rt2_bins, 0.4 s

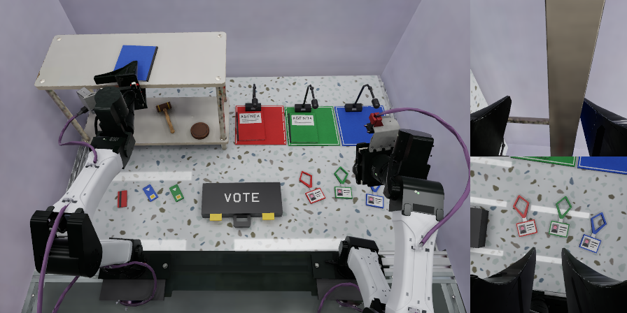R 199 -311 244, 74 10 -67, 14 -99 1, 29. L 445 280 327, 98 17 -8, 8 -1 100, 80. Camera -176 -5 964, 49 2 -87, 0 -100 -2

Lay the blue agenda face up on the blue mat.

0 128 128 128 128 128 128 168 128 128 127 128 128 128 19
